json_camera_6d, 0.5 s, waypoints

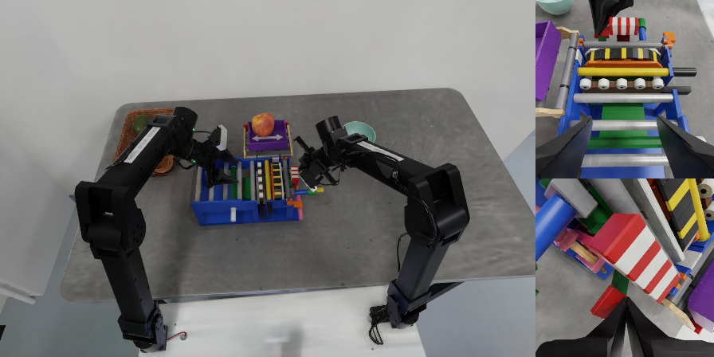R 106 -37 939, -39 17 91, -64 -76 -13, 0. L -94 -20 857, 72 36 59, 6 82 -57, 61. Camera 865, -1 -57 -82
{"right": {"position": [0.106, -0.037, 0.939], "rotation": [-0.662, 0.631, -0.403, -0.640, -0.757, -0.133], "gripper": 0.000}, "left": {"position": [-0.094, -0.020, 0.857], "rotation": [0.693, -0.447, -0.565, 0.061, 0.818, -0.573], "gripper": 0.061}}

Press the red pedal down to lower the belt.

{"right": {"position": [0.111, -0.019, 0.955], "rotation": [-0.667, 0.624, -0.408, -0.656, -0.751, -0.077], "gripper": 0.000}, "left": {"position": [-0.094, -0.019, 0.857], "rotation": [0.696, -0.443, -0.564, 0.051, 0.815, -0.577], "gripper": 0.060}}
